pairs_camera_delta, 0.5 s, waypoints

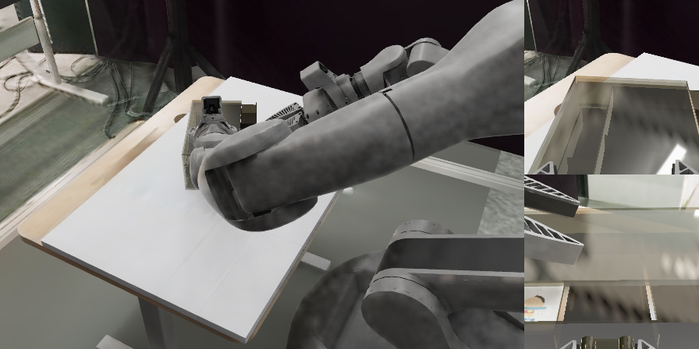R 5 -102 1253, -86 40 33, 0 -64 77, 34. L -116 -101 1201, -12 -22 97, 99 -7 11, 71. Camera 811, 1 -77 -64

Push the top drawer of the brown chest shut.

R: position x=-44 y=-2 z=-1 rotation rx=-0.1 ry=+0.0 rz=-0.1 grip=-5 | L: position x=+2 y=+4 z=+1 rotation rx=-0.5 ry=+0.2 rz=+0.1 grip=+1
